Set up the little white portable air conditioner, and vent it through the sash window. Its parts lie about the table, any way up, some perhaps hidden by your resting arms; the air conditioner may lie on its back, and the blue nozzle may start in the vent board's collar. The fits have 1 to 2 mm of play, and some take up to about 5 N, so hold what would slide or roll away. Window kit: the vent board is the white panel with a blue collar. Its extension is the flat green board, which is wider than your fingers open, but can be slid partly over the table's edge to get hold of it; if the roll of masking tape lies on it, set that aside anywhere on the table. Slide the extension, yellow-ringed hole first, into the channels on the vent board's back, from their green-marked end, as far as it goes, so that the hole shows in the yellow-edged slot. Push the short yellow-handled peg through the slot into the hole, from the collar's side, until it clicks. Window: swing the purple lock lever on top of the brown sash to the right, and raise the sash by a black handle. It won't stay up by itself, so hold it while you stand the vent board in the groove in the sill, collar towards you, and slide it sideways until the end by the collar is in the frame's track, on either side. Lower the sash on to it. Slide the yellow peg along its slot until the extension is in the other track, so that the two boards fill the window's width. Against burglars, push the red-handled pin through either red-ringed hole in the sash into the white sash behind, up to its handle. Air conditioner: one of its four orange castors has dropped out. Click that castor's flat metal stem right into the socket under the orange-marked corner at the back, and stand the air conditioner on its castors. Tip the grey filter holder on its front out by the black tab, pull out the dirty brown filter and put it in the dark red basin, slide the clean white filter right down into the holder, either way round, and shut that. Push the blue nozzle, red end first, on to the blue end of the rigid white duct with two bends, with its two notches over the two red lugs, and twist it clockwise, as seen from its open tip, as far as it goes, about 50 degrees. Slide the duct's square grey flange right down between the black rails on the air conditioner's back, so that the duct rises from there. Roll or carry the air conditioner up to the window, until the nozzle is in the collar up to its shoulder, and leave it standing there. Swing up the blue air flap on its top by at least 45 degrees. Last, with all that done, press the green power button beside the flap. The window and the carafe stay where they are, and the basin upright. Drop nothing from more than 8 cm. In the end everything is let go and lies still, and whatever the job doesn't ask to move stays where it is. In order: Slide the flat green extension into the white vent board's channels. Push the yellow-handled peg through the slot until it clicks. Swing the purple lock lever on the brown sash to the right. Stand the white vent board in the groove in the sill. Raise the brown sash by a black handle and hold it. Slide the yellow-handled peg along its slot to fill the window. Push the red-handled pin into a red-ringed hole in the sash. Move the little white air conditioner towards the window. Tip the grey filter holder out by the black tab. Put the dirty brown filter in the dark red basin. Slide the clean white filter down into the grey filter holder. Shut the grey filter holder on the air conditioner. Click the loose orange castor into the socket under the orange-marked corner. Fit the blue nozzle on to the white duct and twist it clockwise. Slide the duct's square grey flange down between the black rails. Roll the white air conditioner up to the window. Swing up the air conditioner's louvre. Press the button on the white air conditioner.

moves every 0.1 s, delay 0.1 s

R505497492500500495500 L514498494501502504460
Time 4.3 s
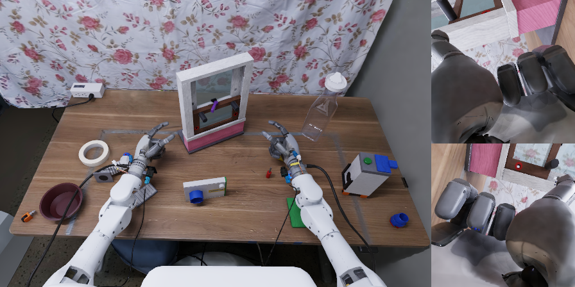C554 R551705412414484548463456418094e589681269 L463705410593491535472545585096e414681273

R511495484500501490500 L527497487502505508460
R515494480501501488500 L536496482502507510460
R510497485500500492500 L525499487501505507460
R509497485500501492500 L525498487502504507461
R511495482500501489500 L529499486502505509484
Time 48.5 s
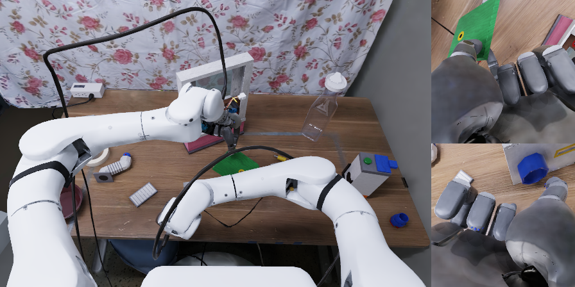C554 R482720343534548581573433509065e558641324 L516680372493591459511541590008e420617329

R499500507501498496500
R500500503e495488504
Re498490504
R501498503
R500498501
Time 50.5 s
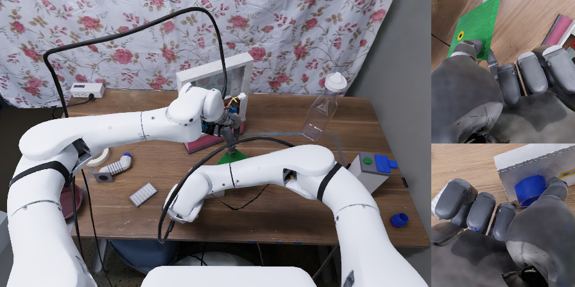C554 R484726355533547582571431511065e556634326 L516680372493591459511541590008e420617329

R503501503
R503501502
R502501502
R502501502
R502500502
R502500501
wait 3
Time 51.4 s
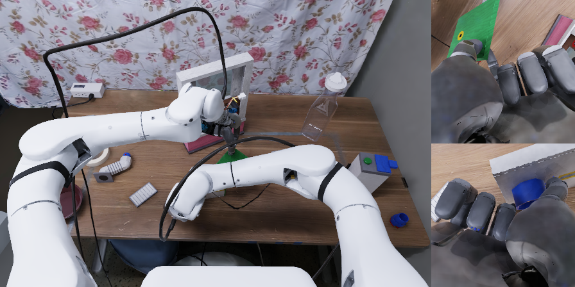C554 R485727357533546582571430511065e557634326 L516680372493591459511541590008e420617329

R500500500500500500460
R500501499500500500460
R499502499500500500460
R499503498500500500460
R500503498500500500460
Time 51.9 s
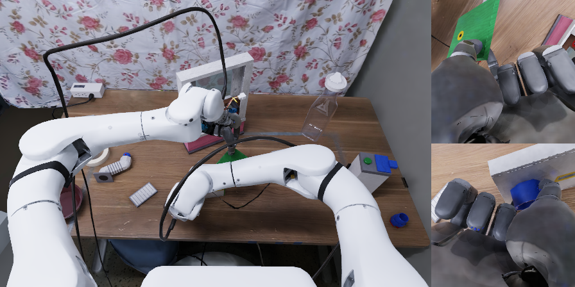C554 R485726357533546582571430510046e557634327 L516680372493591459511541590008e419617329

R500503498
R500503498
R500503498
R500503498
R500503498
R500503498
R500503498
R500503498 L493486499507499497496
R500503497 L487473497515497494496
R500503497 L490478496511498495496
R500503498 L491480492510499495496
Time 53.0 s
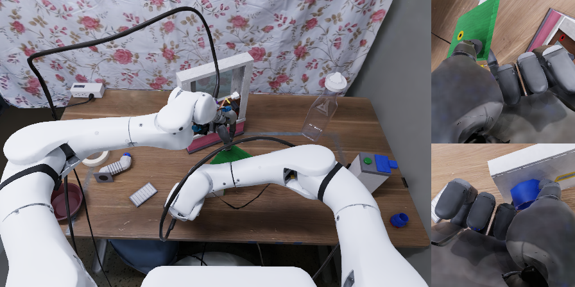C554 R485726357533546582571430510046e557634326 L513674372498596470510530595008e413616326

R500503498 L488475494514498494496
R500503497 L491480496511499496496
R500503497 L491480494511499495496
R500503498 L487474494514497493496
R500503498 L490480495510498495496
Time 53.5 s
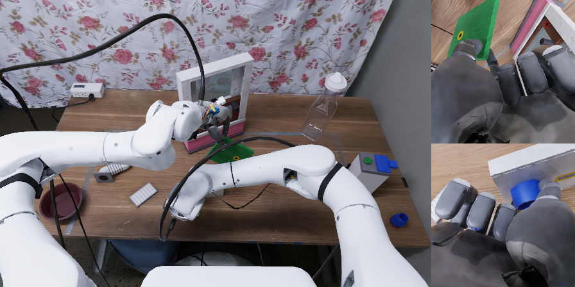C554 R485726357533546582571430510046e557634326 L507662371508599491509508599008e404617320

R500503497 L491480494511499496496
R500503497 L487474495515498494496
R500503498 L490481495510498495496
R500503498 L490483493510498495496
R500503497 L487474495514497494496
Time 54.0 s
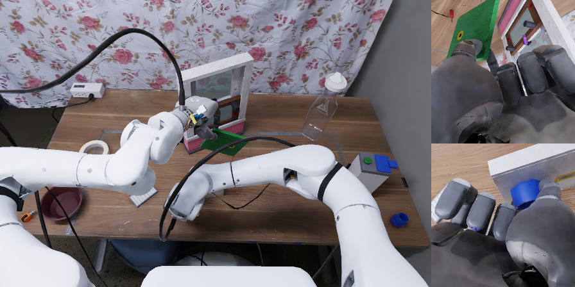C554 R485726357533546582571430510046e557634326 L502651369517598512505487599008e395618312

R500503497 L490481495510498496496
R500503498 L490482494510498495496e489512484
R500503498 L487475495515498493496e485516478
R500503497 L490484495510498495496
R501487498 L488487493508498496496
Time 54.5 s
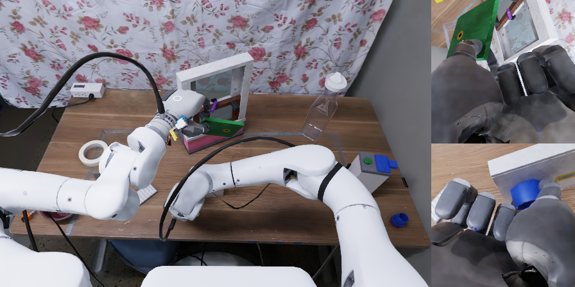C554 R485726357533546582571430510046e557634327 L496638368525590535498464593008e388622303

R501472498 L483477494513498495496
R506470503499503503490 L473480492511498495496e475514445
R512475507498506507490 L467490490506498497496e472503426
R514485505497506506490 L468492492505498498496e478496426
R515490504496507506490 L462491490505499499496e482515408
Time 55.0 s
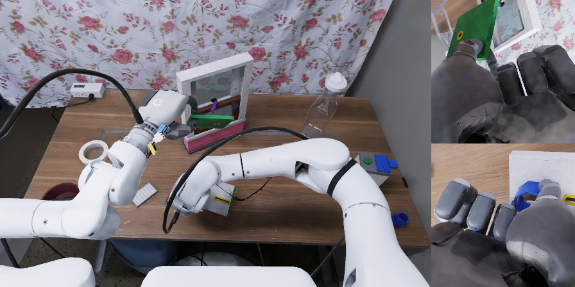C554 R489718356535550579574433509046e564630327 L488632366530583547493453588008e381626288

R518492503495508508490 L455495487504499500496e490539397
R523492505495509509490 L446500483e497555387
R524493504495510509490 L436512483e504561377
R525493503494511509490 L423524485500496502496e510560367
R515495502496507506490 L423528490498494504496e509545382
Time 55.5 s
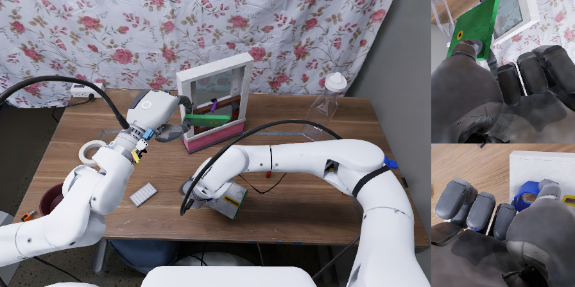C554 R500715358539562568583444504046e579628325 L486628362536579550496448585008e379637269

R505497502499503503490 L427531494497492505496e507528401
R503497500499502503490 L431534495496491506496e509518414
R513496501497506506490 L446542495496493504496e512512428
R521494503495509508490 L466544496497496501496
R523494504495509508490 L481543495
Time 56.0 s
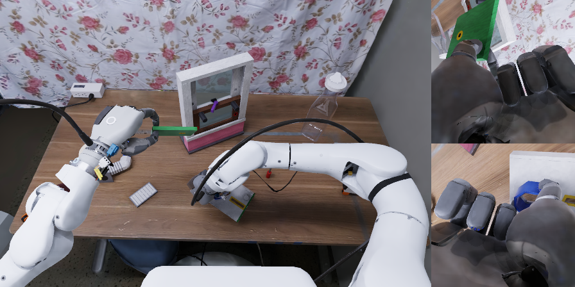C554 R506714358539569561587451499046e589628321 L464638360530580552493447585007e382649238

R514495503497506505490 L488529497
R513495503497506505490 L489529497
R515495501495507508490 L489531496
R522494504495509508490 L485541495
R516495504497507505490 L489530496
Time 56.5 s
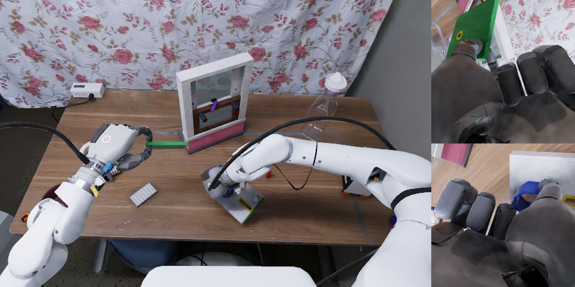C554 R515712359538578550592461491046e600627315 L458652359530580552493447585007e386650225

R512495504497507505490 L489529496
R512495503496507507490 L489531496
R518494505496509508490 L485540496
R513496504497507505490 L490529496
R510496505497506505490 L490528496
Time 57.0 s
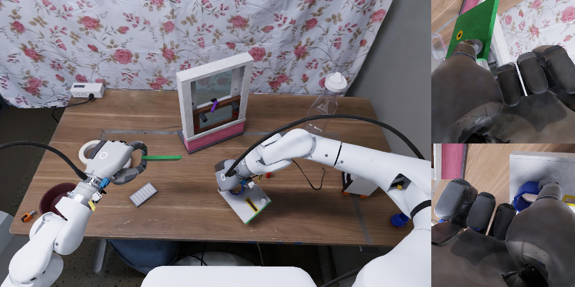C554 R522710360535585540594470482046e608625308 L452666357530580551493448585007e389650219

R508495505495507507490 L489531496
R514494509495510508490 L485540495
R510496508497507505490 L490529496
R507496507497506505490 L490528496e505505496
R505495507496507507490 L489531496e505506497
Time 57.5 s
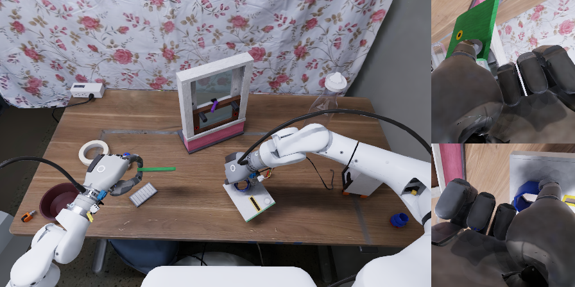C554 R527709362530591530594478473046e613624303 L447679356530581551493449585007e390650216

R508495510495509508490 L485538496
R506497508497507505490 L490526497
R507495510496509507490 L496512498
R507493511493512510490
R512493516492514511490
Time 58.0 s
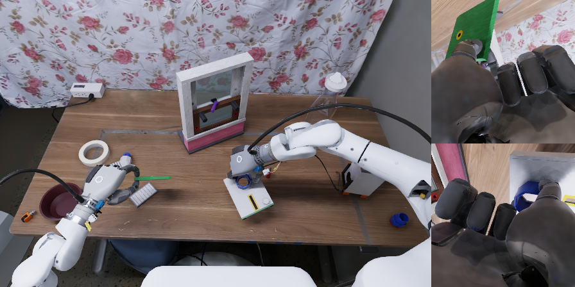C554 R529707365521596518592487463045e615624301 L443690355530581551492449586007e391651216

R511493516493514512490
R510494516493515512490
R510494515492515511490
R507494516492514511490
R504493517492514512490
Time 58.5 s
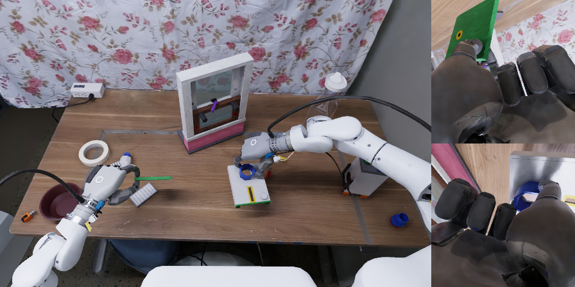C554 R533703371502600501582499442045e617625297 L443690355530581551492449586007e391651216

R500494519492514512490
R497495519492514512490
R491494520492514512490
R487494520492513512490
R485495520492513512490e493514505
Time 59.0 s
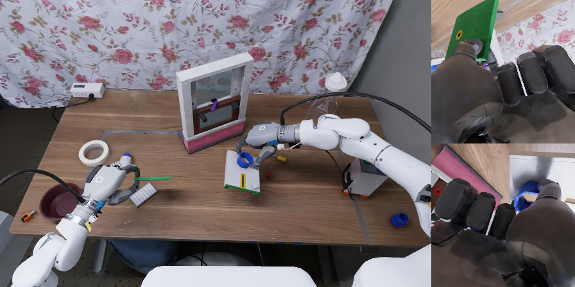C554 R531700380479597488564505424045e616628298 L443690355530581551492449586007e391651216

R483495521492513512490e493515504
R482495520492513512490
R482494520492513512490
R489496512495508507490
R490497511496507506490
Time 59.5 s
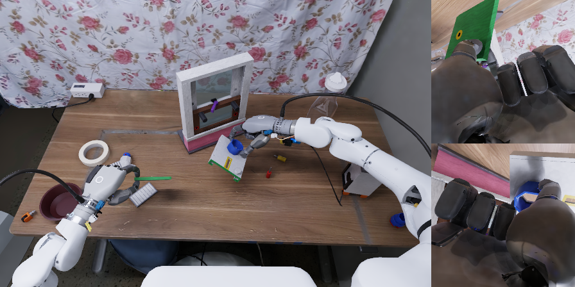C554 R524697389457589483545504411045e613633300 L443690355530581551492449586007e391651216

R488495512495508508490
R487494513495508508490
R492497507497504504490
R493497506498504503490
R493495507498504504490
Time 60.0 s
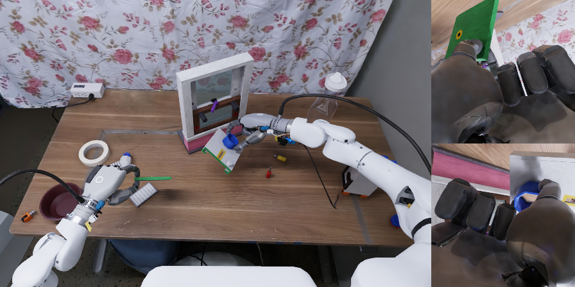C554 R520696394447583482534501406045e611635301 L443690355530581551492449586007e391651216

R492495507498504505490
R492495506498504505490
R493497507498504504490
R493496506498503504490
R492495505498502504490
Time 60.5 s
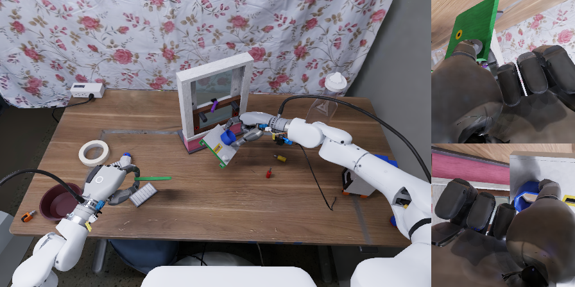C554 R518696397441579483527500404045e611637301 L443690355530581551492449586007e391651216

R496497504
R498497502
R498497501
R498497501
R498497501
R498497501
R498497501
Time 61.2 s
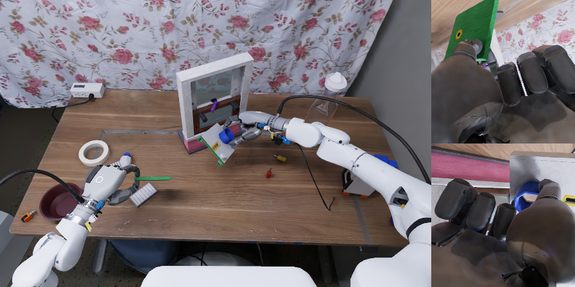C554 R517695398439577483526499403045e610637302 L443690355530581551492449586007e391651216

R498498500
hold
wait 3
L488492496
L475485492
L464482490
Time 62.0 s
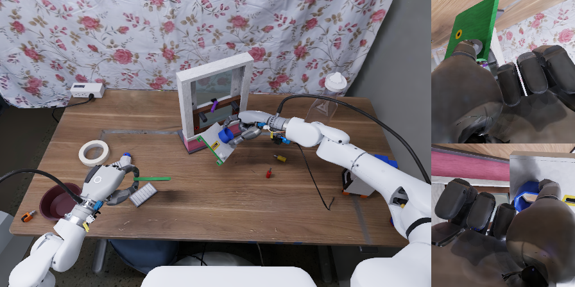C554 R516694398438577483526499403045e610637302 L441688354531581550492449586007e391650215

L473489493
L474489493
L472485491
L464482490
L474488493
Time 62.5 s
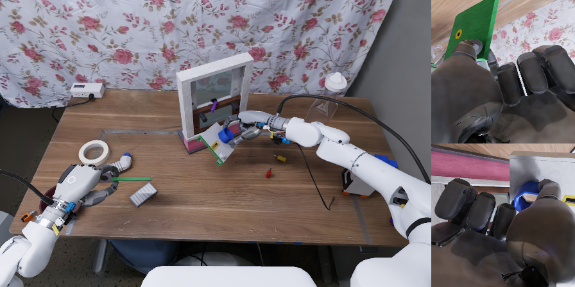C554 R516694398438577483526499403045e610637302 L428681349531580551492449586007e391644210

L471486492498499500496
L466481488497499499496
L470484491494497497496
L484491493490495494496
L500497495486495491496
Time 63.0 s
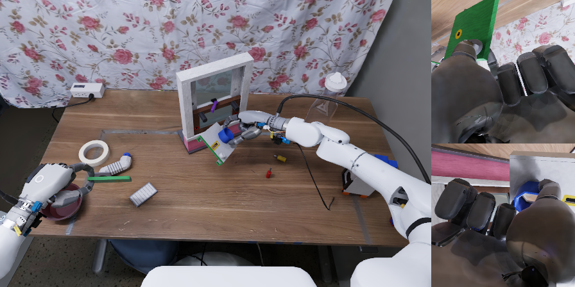C554 R516694398438577483526499403045e610637302 L416673345534582546487455589007e390637206

L508498497485495490496
L511500497485495490496e499493498
L512500498485495489496e499494499
L511499498485494489496
L511499498485494489496
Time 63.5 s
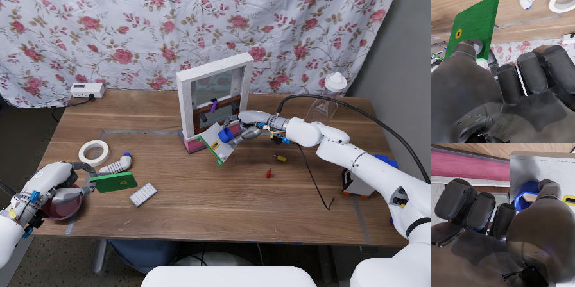C554 R516694398438577483526499403045e610637302 L419673344547584528471485595007e389633205

L513499498485495489496
L512499498485495490496
L511499498485495490496
L511498499485495489496
L511498499485495489496
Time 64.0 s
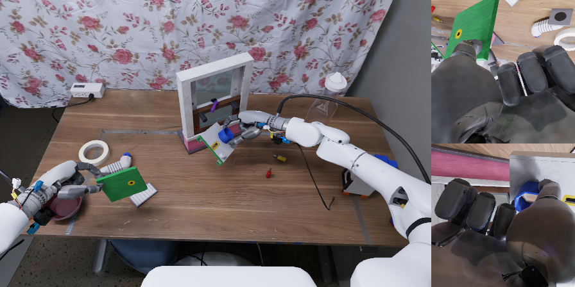C554 R516694398438577483526499403045e610637302 L424673343562577511461518590007e386630208

L511497500486495490496
L511497500486495490496
L511497500486495490496
L510497500486495489496
L510497500486495489496
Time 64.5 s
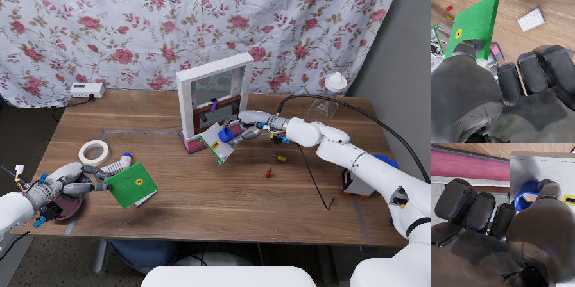C554 R516694398438577483526499403045e610637302 L430673342577564499460550577007e382629216

L508498501485495490496
L508497501486495490496
L511499503486494490496e493505525
L513503504486494489496e494506526
L522510506486495489496
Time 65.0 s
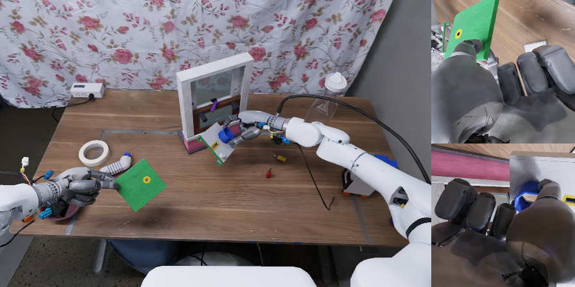C554 R516694398438577483526499403045e610637302 L436674341589545492466576556007e378629227

L527517507486495490496
L520514504491497494496
L519515505492498495496
L525518506490497492496
L528520505489497492496
